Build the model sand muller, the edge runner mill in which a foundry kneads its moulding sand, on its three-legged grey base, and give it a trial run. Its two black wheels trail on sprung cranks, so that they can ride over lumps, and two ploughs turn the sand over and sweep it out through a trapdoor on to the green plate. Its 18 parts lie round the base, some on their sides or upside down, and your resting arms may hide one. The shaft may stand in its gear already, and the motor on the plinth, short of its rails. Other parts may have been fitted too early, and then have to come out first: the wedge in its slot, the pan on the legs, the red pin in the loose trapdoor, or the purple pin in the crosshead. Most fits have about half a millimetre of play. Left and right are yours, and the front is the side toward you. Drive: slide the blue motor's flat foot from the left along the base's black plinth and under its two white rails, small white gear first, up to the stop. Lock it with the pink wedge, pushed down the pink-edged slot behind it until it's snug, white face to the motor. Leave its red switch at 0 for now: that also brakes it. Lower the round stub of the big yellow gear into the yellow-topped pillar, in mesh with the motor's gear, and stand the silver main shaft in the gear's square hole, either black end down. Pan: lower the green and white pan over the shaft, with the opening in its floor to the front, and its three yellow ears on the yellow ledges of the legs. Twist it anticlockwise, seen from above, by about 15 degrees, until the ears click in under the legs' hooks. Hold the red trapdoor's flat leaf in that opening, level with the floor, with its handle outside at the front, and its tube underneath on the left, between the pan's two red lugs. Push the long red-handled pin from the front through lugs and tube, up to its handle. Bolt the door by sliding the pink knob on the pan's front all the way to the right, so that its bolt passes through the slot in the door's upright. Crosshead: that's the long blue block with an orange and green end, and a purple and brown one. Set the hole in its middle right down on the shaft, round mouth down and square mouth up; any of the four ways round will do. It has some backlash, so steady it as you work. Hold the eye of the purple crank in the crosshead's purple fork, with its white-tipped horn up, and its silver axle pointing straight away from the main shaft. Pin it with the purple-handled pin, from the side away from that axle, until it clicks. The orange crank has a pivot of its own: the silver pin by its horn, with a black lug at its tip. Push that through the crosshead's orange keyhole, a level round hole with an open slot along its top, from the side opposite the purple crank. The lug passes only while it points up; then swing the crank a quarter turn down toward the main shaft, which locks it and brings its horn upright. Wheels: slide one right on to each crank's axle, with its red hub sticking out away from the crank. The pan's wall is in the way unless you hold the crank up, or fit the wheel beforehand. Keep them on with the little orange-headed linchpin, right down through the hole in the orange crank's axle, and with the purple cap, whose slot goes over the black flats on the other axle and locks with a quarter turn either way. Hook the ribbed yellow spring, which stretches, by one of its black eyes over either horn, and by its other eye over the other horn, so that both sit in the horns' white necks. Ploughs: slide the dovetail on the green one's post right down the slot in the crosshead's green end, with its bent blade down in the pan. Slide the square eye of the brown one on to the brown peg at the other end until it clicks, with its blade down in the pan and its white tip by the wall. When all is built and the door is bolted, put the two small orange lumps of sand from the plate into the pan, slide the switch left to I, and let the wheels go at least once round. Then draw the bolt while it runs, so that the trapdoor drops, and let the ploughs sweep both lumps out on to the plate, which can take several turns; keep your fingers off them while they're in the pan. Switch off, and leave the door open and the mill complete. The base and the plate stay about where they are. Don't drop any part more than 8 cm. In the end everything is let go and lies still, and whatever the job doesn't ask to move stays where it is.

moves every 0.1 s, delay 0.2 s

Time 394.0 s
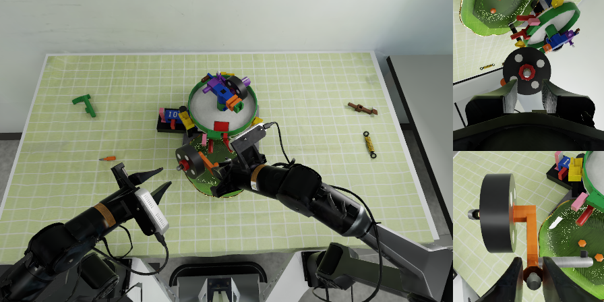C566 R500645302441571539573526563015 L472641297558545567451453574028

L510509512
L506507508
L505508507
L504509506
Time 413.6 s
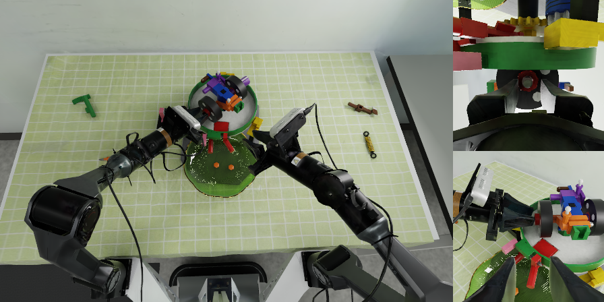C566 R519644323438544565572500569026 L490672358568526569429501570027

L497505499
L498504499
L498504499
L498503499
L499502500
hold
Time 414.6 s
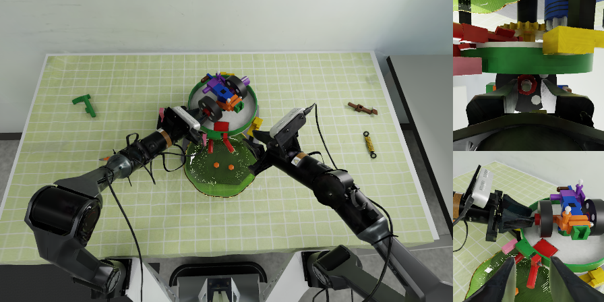C566 R519644323438544565572500569026 L489673357567528569428501569027

L483494483501501500500
L472494478501500503500
L466492478502500504500
L477493485502501503500
L477499498503498508500
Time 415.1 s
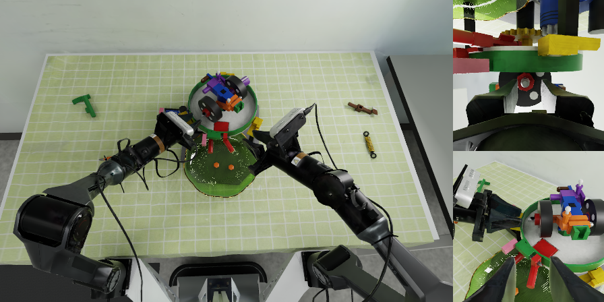C566 R519644323438544565572500569026 L483673352565530570427500568027

L473503509505495513500
L466508516505492519500
L461511521505490522500
L473506516504493515500
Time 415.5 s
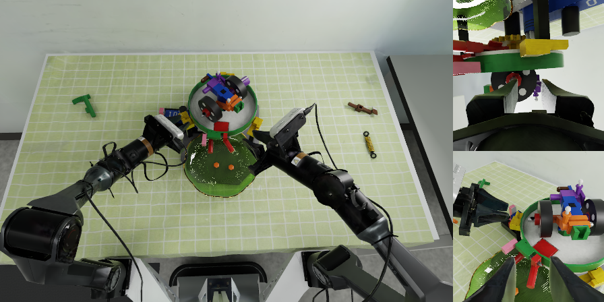C566 R519644323438544565572500569026 L474674351559534573425491566027

L473502518504493515500
L469503520503492517500
L475502517502494513500
L471506516501494515512
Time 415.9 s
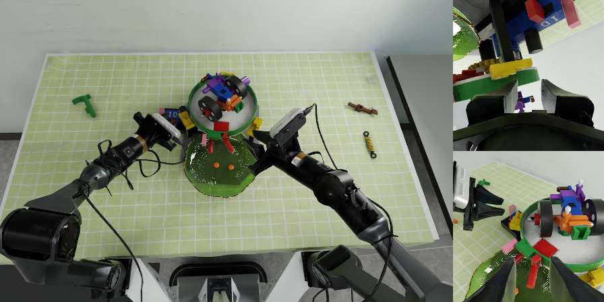C566 R519644323438544565572500569026 L464677356545543578424473559027

L468509517500493517512
L461513518498492522506
L458514517496492524500
L457515514494492523500
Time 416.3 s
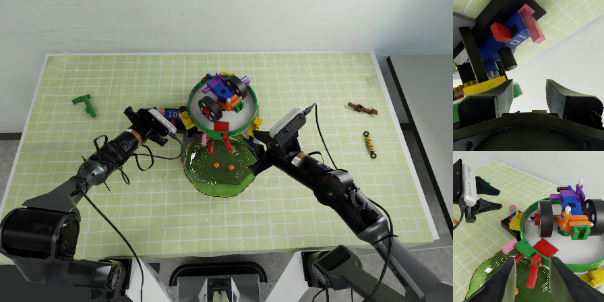C566 R519644323438544565572500569026 L454679360531550581427458554039

L457515511493493523500
L458515507491494523500
L458515504489496523500
L461514501489497521500
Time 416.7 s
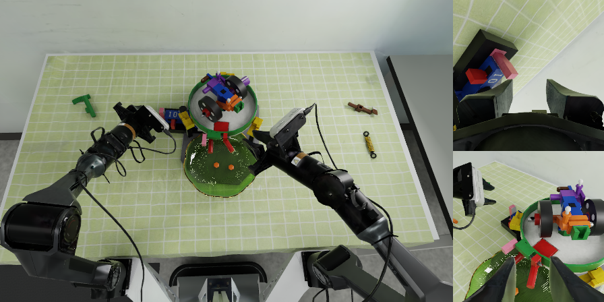C566 R519644323438544565572500569026 L441684364510561579435444552039

L473510500490500515500
L474511498488499514500
L474512494486500514500
L469514491483500516500
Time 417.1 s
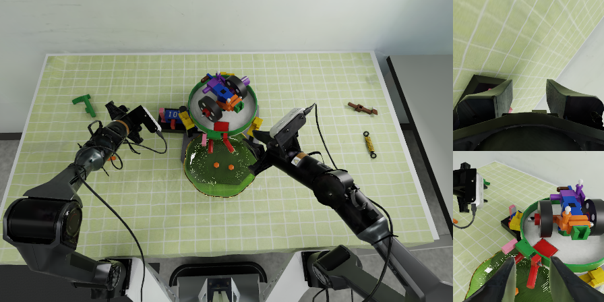C566 R519644323438544565572500569026 L430688363494571570447438558039

L469515487481502516500
L472515485480502515500
L476514482479503512500
L479513480478504511500
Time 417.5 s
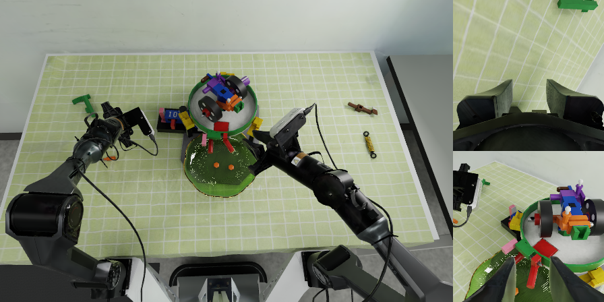C566 R519644323438544565572500569026 L421692359482581556458442570039

L482513477477506509500
L485512476477507507500
L488511475476508505500
L490510474476509503500
